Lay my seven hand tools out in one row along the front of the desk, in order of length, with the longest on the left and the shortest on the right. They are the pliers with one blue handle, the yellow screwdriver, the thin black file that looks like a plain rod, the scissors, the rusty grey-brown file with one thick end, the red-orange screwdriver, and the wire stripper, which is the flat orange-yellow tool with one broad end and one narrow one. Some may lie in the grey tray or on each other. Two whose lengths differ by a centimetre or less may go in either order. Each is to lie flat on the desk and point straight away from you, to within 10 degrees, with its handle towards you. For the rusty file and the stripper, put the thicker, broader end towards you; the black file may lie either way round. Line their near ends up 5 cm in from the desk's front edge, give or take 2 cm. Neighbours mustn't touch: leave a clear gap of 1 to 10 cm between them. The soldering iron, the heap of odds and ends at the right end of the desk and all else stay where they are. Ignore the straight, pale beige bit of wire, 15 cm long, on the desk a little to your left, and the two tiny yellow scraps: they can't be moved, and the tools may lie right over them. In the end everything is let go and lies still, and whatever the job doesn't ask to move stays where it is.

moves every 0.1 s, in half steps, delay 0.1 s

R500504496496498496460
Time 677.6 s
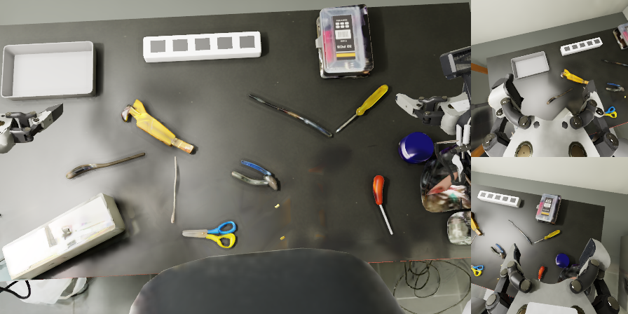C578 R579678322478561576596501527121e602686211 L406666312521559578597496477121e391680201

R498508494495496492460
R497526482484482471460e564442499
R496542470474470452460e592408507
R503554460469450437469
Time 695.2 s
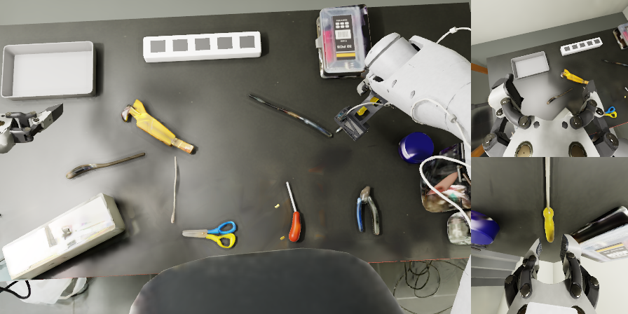C578 R573736335514598516433498574038e576614272 L406666312521559578597496477121e391680201

R498528496
R498514504
R498510502
R498504502500500500462
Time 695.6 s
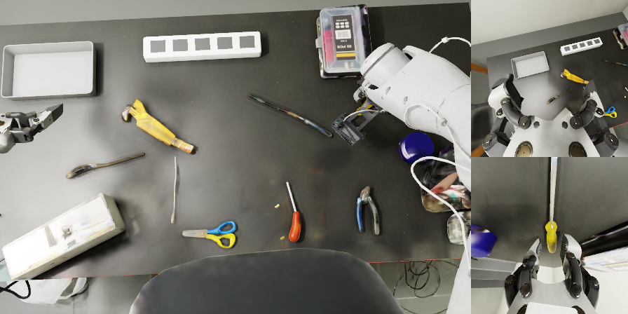C578 R573740334514598515432498574038e575618273 L406666312521559578597496477121e391680201

R498500502500500500462
R498500502500500500477
R498500500500500500483
R498490500500500502483
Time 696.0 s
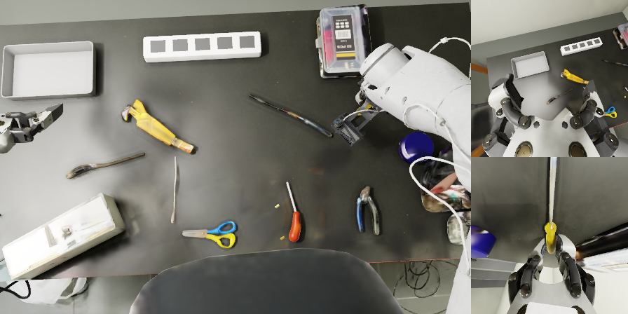C578 R573740334514598516433498574018e575617273 L406666312521559578597496477121e391680201

R498478500500500502483
R502458504
R504444502
R504460504
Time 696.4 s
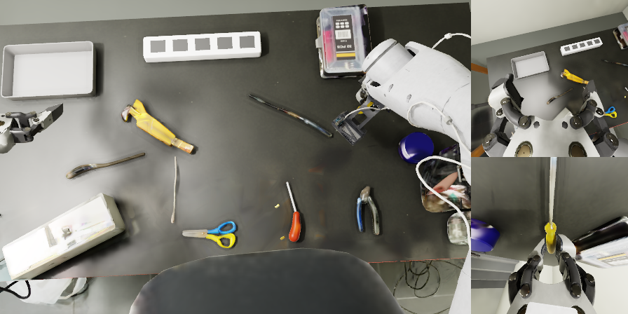C578 R572733334513598515432498574018e576614272 L406666312521559578597496477121e391680201

R504482502
R504496498
R504498498
hold
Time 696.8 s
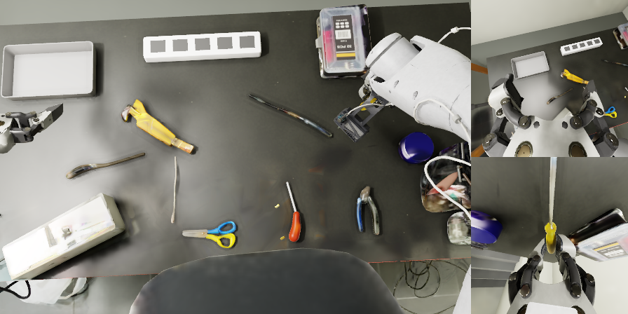C578 R572731334513598515432497574018e577611271 L406666312521559578597496477121e391680201

hold
R504498500
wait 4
R495500494500506498490
R487500487500514498490
R455500458500538502490
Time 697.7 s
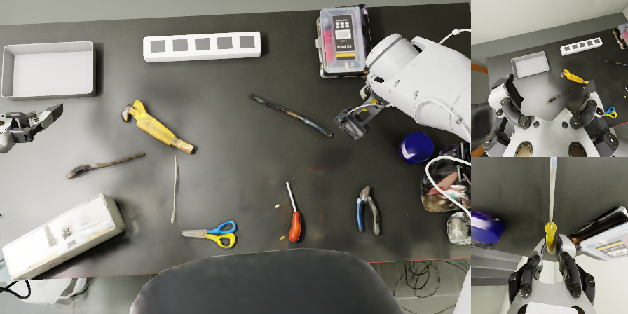C578 R572731333515598515437498578018e576610271 L406666312521559578597496477121e391680201

R433500434500562502490
R415500413498574502490
R409498408500580500490
R404498400500586500490
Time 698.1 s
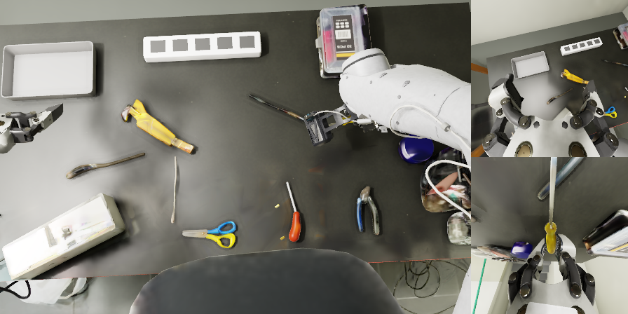C578 R561731320519598507478497598018e574609271 L406666312521559578597496477121e391680201

R404498396498588500490
R406498398496586500490e498514504
R409500404498582500490e512526505
R406504398498584504490
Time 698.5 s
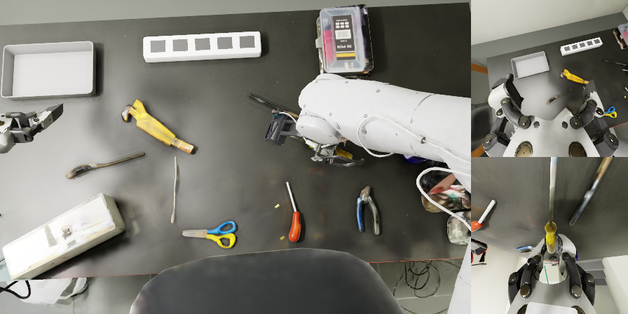C578 R543730300520598494544496590018e570608272 L406666312521559578597496477121e391680201

R408502398498582502490
R410502402498582502490
R410502402498582502490e536564505
R419502409498574502490e542580503
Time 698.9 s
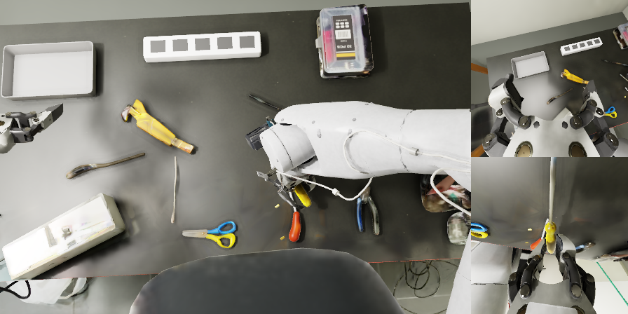C578 R524731278512598484592495538018e573616273 L406666312521559578597496477121e391680201

R425504412496568506490
R453524442496542504490
R478544470498516502490e484534505
R493542487498506500490e475512506
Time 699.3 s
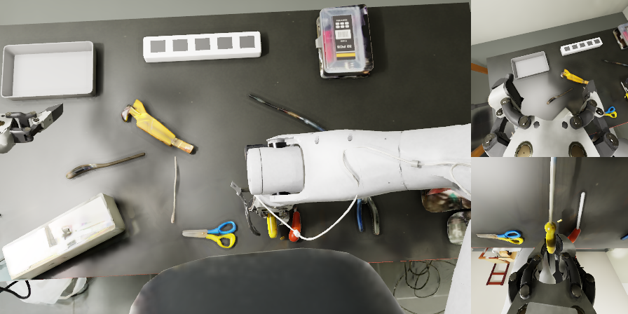C578 R513734266503598480600498507018e576627273 L406666312521559578597496477121e391680201

R500530494
R500518500
R498512500
R498506500500500500514e469470506
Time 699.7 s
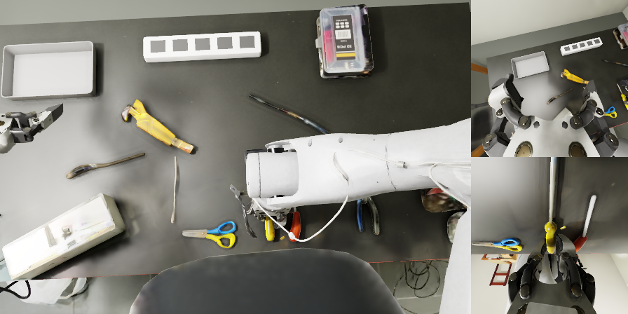C578 R513739265503598479600498505018e572627274 L406666312521559578597496477121e391680201

R500504498500500500513e463460505
R505500506504498496510
hold
hold
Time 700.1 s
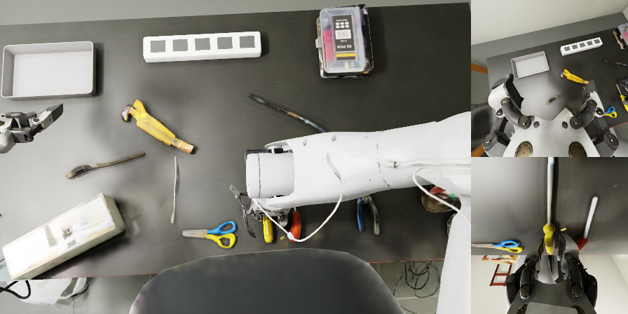C578 R513740265503598479600498505030e569624275 L406666312521559578597496477121e391680201

hold
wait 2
R500490500
R500478500
R494456502504492502500e486444495
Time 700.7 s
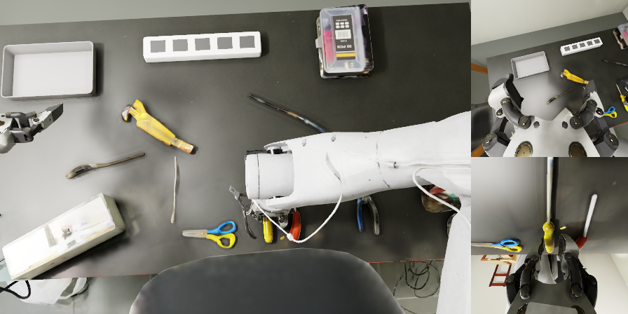C578 R513739265503598479600498505030e568622275 L406666312521559578597496477121e391680201

R490438499508486505500e481422490
R476454498522454506540
R460478493531428509540
R448492478521410508533
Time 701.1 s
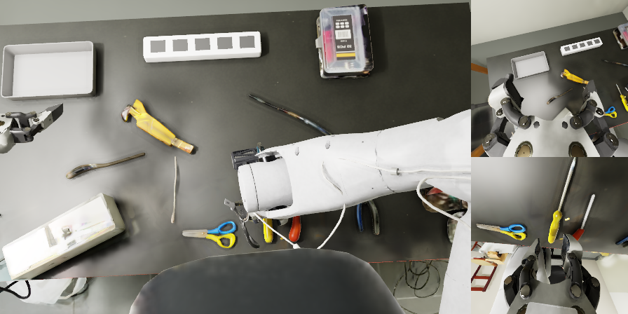C578 R509730265503600491596500528052e563611273 L406666312521559578597496477121e391680201

R442496477514402505514
R445498482508402501505
R447500482504402498500
R451506488504410498500e437502485
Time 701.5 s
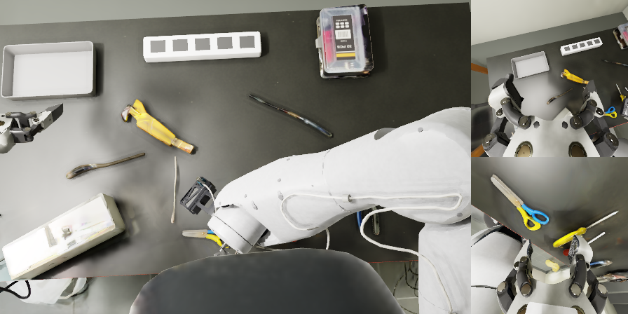C578 R495729261500600501546499589075e544604270 L406666312521559578597496477121e391680201

R455512488502418498500e456520494
R465516487498448500500
R481516492500476500500
R494510498500490498500e502518506
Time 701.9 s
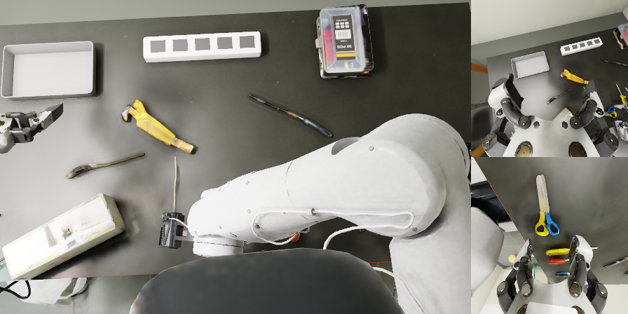C578 R488731260500600502508498600075e536605268 L406666312521559578597496477121e391680201

R500504498e509514509
hold
hold
hold
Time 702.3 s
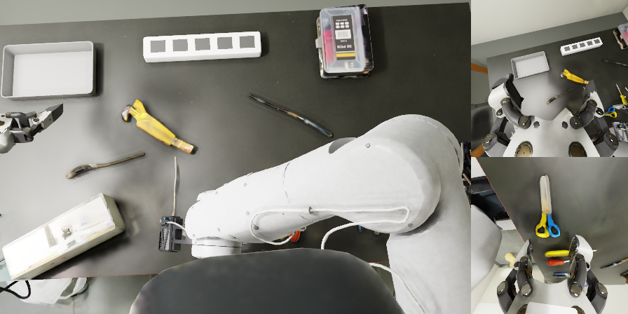C578 R487732259501600502505498600075e536609269 L406666312521559578597496477121e391680201

hold
R505524492
R509548485500498502500
R509544485e509550517
R505528492e517544515
R498516496
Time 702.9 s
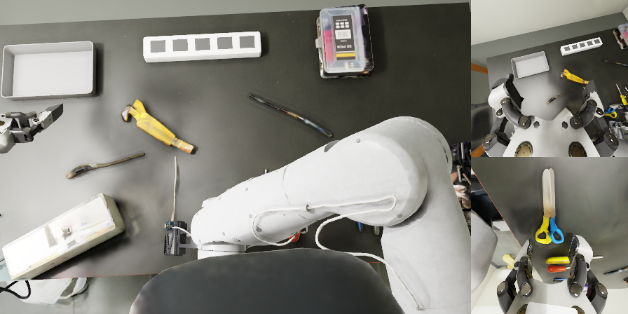C578 R489739258500600503503497600075e536613271 L406666312521559578597496477121e391680201

R498510496
R500504500500500500460
R502502500500500500460e515518507
R500502500500500500460e517520509
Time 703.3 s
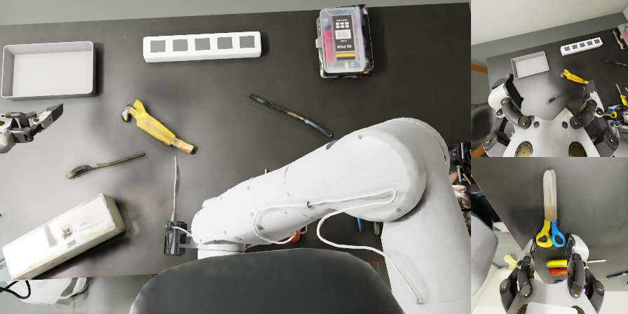C578 R488741257500600502503498600059e537617272 L406666312521559578597496477121e391680201

R500502496498502500460
R500490496498500500460
R500480498500498500460
R500460502e528490504
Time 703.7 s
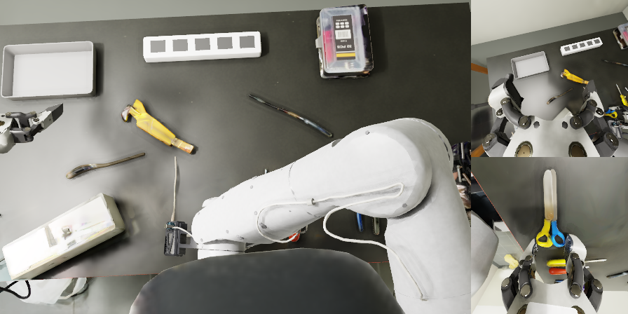C578 R488740257500600501504499600055e540617273 L406666312521559578597496477121e391680201

R500446504e536484505
R498460504
R498482504
R502494504
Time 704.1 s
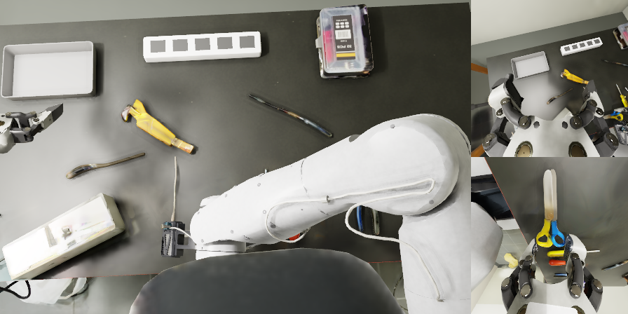C578 R488732257500600502503498600055e543614273 L406666312521559578597496477121e391680201

R502496504
R500496502
R500498502
hold
hold
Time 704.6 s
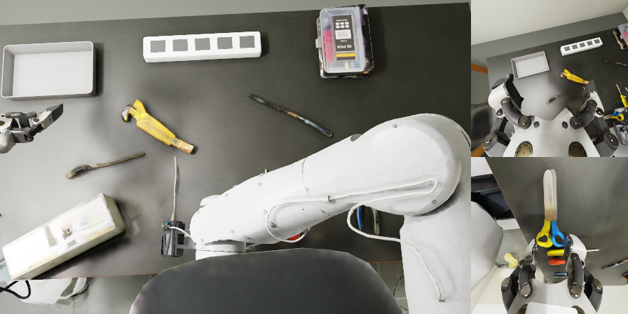C578 R488732257500600502503498600055e544614273 L406666312521559578597496477121e391680201

hold
hold
hold
R512500501500508500490
R522500502500516500490
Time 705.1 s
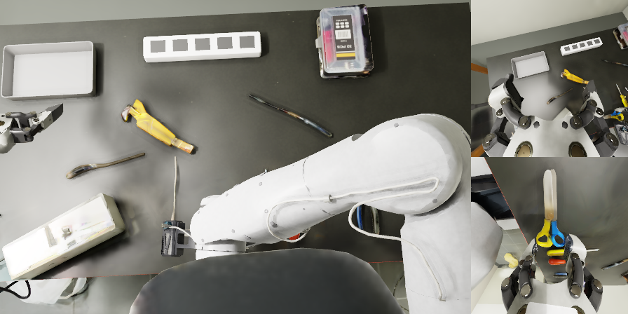C578 R489731258500600502506498600055e547615273 L406666312521559578597496477121e391680201

R564500499500546500490
R602500500500574500490
R630502500496590500490
R638502501496598502490e688552479
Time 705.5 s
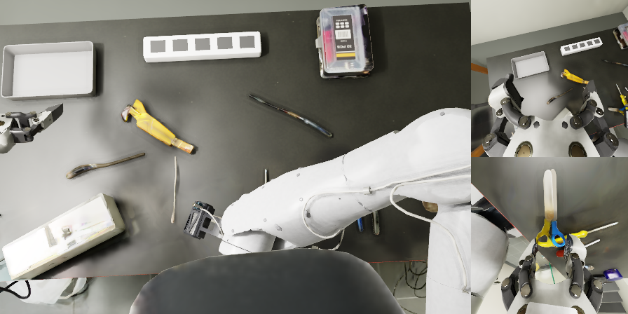C578 R508731259501600503551497586055e566618272 L406666312521559578597496477121e391680201

R644502500496600502490e703560448
R643500493496602502490
R629502496498594502490
R617504497498584502490
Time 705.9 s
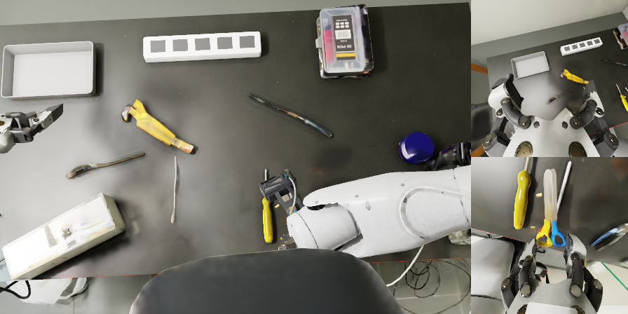C578 R536732258502600500595498531055e598625263 L406666312521559578597496477121e391680201

R578520504500552500490
R540540505500526500490
R514540499500510500490e489504511
R504532496e476490524
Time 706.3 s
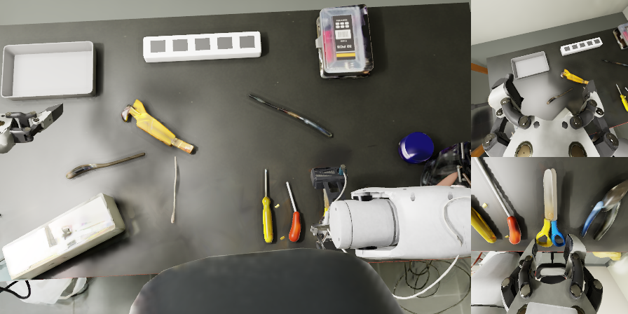C578 R547738258501600500600499505055e609626255 L406666312521559578597496477121e391680201

R502516500
R502510502
R500506500500500500514e479480516
R500502500500500500513e474472520
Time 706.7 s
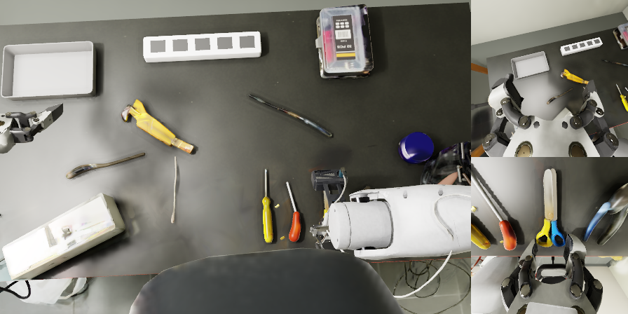C578 R547741257501600500600499505056e606625257 L406666312521559578597496477121e391680201

R504498506500498498510
R502500504
hold
hold
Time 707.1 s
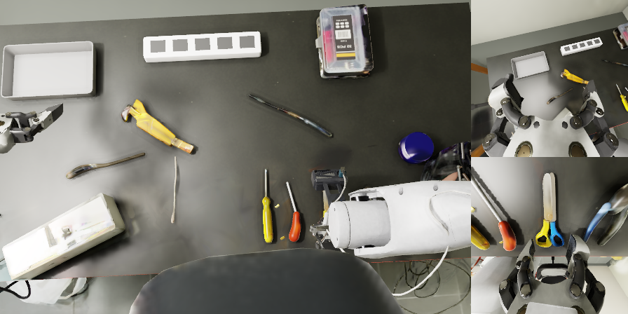C578 R547740258502600500600498506066e603622259 L406666312521559578597496477121e391680201

hold
R498490500
R500478500
R497454510500496500500
R497436518500494500500e482420495
R489452561504478500461e449412514
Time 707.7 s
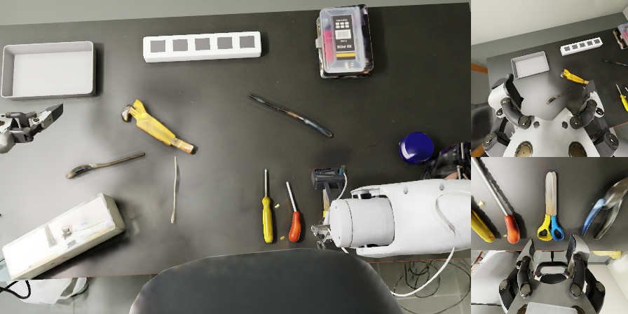C578 R547734258502600498600498507066e602617259 L406666312521559578597496477121e391680201

R486474597504460498461
R484490625504452498474
R479496635504446498493
R479498639504446496500
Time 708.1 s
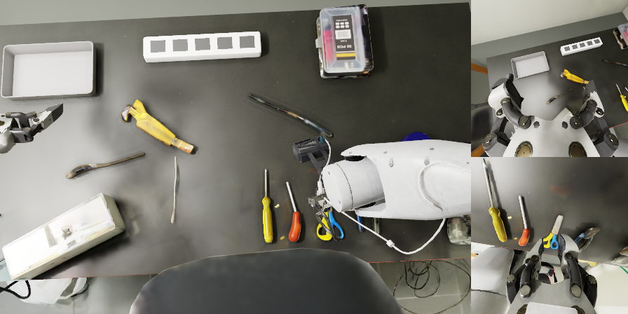C578 R542729281500600500591500541028e588605264 L406666312521559578597496477121e391680201

R479498635502448496500e441518531
R477500635502448496500e453536530
R473502632502448500500
R474510622502452500500
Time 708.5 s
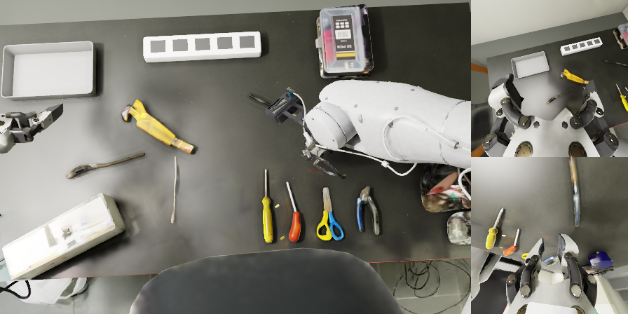C578 R536729309500600501567499574028e576608270 L406666312521559578597496477121e391680201

R477516613502456498500
R484518573500472498500
R491518539502488498500e485540511
R497512512e500524504
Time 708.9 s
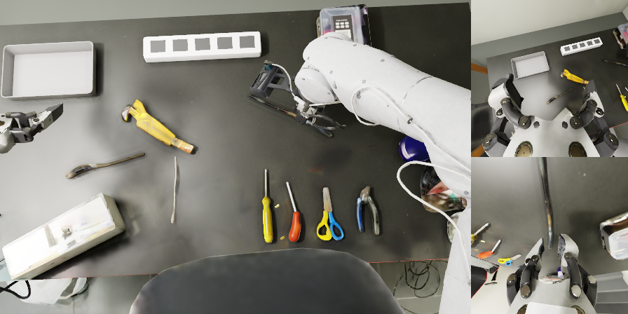C578 R533731325501600502550498587028e567616274 L406666312521559578597496477121e391680201

R496504500
hold
hold
R503524492
R501548484498498500500
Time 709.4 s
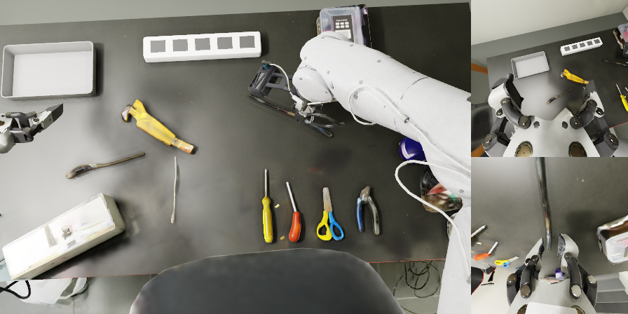C578 R533733326501600503549497587028e567619275 L406666312521559578597496477121e391680201

R503546486
R500530494
R500516500
R500512498
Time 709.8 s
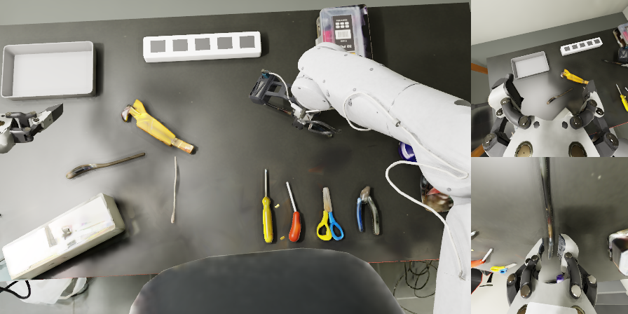C578 R533740324501600501548498588028e566623275 L406666312521559578597496477121e391680201

R500506500500500500472
R500502500500500500472
R500500500500500500486
R500500500500500500492
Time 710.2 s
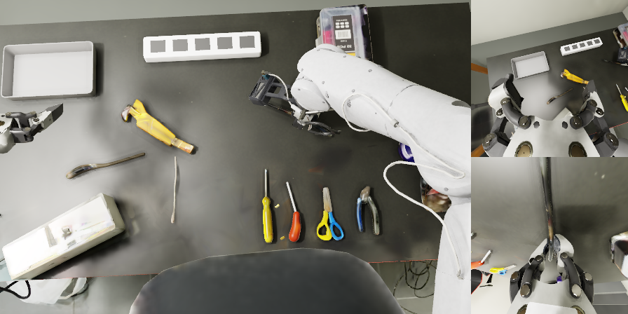C578 R533741324501600501548498588010e566623275 L406666312521559578597496477121e391680201

R500490500500500500492
R500480500500500500492
R500460502
R500444502
